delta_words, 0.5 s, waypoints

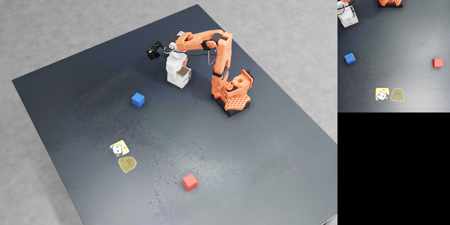R 24 1016 889, -1 100 -1, -57 -1 -82, 52. Camera 1049, 0 81 59, 100 0 0

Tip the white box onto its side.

R up 23 tipaway 2 tipleft 3 close 41
